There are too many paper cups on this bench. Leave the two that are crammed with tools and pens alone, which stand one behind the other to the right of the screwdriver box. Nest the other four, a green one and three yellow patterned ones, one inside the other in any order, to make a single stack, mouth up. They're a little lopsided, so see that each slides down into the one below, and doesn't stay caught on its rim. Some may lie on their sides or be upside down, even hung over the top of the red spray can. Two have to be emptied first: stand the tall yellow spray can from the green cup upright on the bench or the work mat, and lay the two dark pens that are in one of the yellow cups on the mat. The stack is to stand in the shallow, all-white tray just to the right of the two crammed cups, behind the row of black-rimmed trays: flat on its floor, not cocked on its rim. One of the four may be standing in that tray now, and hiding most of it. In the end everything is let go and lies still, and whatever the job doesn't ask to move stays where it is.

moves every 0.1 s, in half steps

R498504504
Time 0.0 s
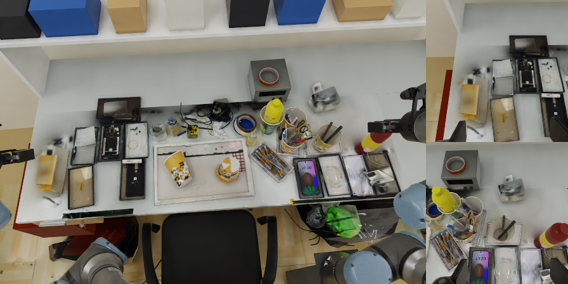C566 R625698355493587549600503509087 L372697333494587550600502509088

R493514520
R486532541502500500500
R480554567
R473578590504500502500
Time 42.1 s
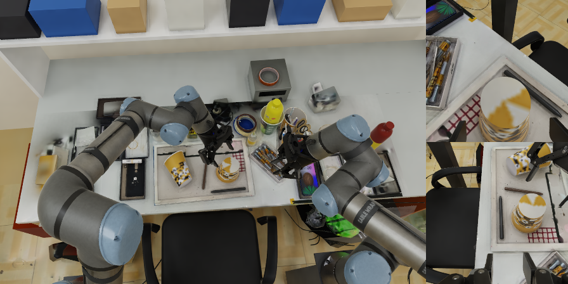C566 R556749340448585496492500600036 L517777359542583463435499424087

L513530487500498502500
L515534485
L515538483
L517540483498498504500
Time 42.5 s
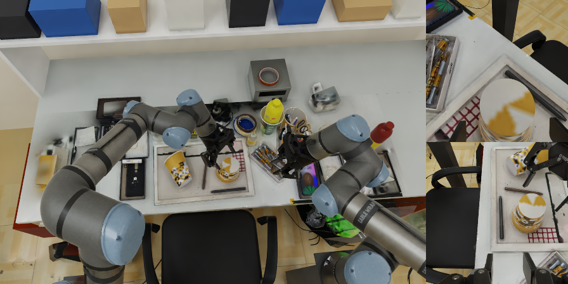C566 R556749340448585496492500600036 L519780358542583464436499423087

L517542481
L517544481
L519544481
L517540483
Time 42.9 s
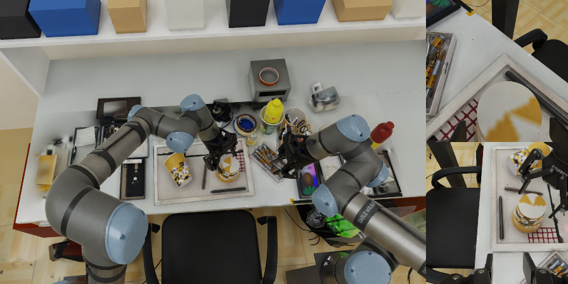C566 R556749340448585496492500600036 L521785356541583463436498423087

L513532487498500502460
L507522490498500502460
L504514494498500502460
L502508496
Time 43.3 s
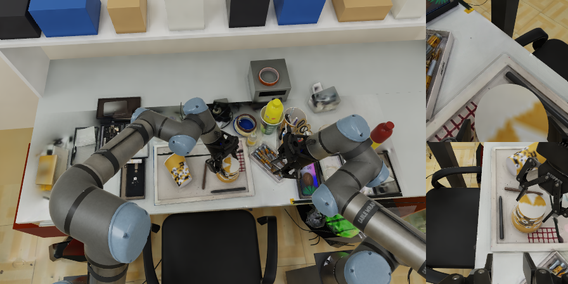C566 R556749340448585496492500600036 L522788354541583463436497423075

L500504496500500500460
L500502498500500500460
L500502498500500500460
L500502498500500500460
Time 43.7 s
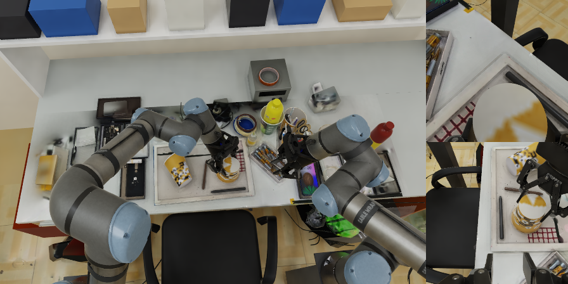C566 R556749340448585496492500600036 L522789354541584463436497423071

L500476498
L500448498
L500408498494496504490
L500372500490494507490
L500350498481488515490
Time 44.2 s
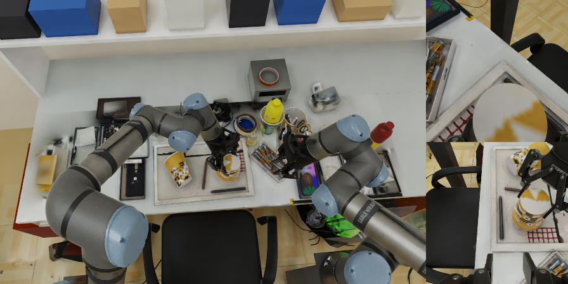C566 R556749340448585496492500600036 L523780354540583461437494422071

L498338498471484520490
L498332496465482524490
L498328496462480528490
L498328496460480529490
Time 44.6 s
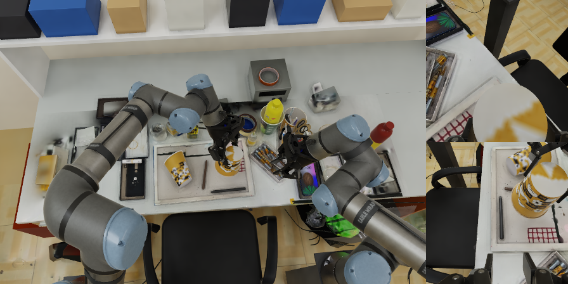C566 R556749340448585496492500600036 L523760354535581453444478420071

L498330494460478531490
L498370496469484524490
L498410496479488515490
L498448496487494509490
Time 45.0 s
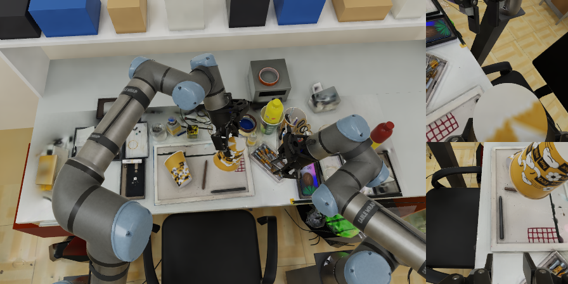C566 R556749340448585496492500600036 L522744354530578445453462420071

L498474498494496504490
L498488498
L500494500
hold
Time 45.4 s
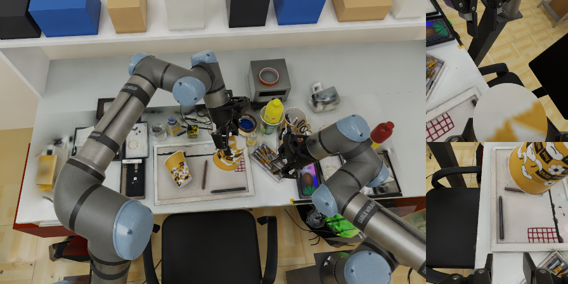C566 R556749340448585496492500600036 L522742354530577444454460421071

hold
hold
L498504496496498502490
L493510486482490507490
L486520471465478516490
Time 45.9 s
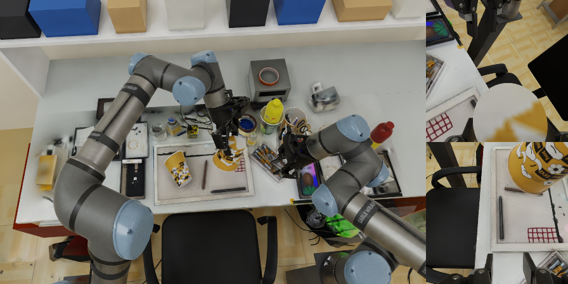C566 R556749340448585496492500600036 L522742353530576442456457421071

L479528455442464528490
L472530442418450541490
L470528434399438556490
L470522432382428569490
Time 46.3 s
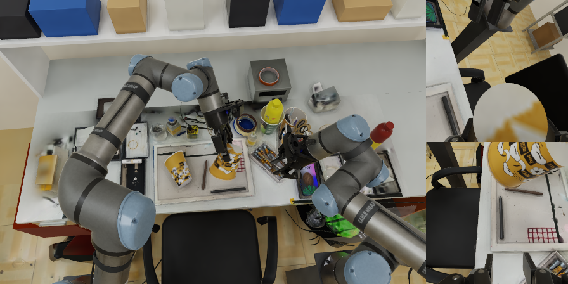C566 R556749340448585496492500600036 L519745346532561427479430432071

L472510440369424580490
L479500453357424591490
L484490471352428595490
L491484491352434599490
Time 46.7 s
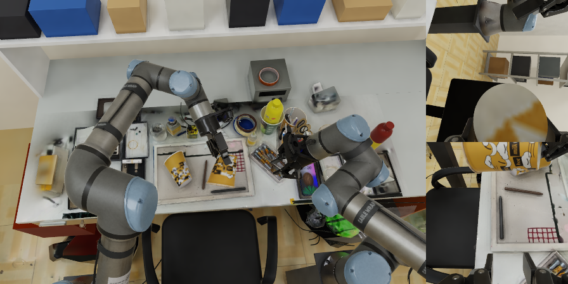C566 R556749340448585496492500600036 L516745340543527414525405483071

L497482510356442597490
L500484526363452591490
L500488536377460580490
L502492538398470564490
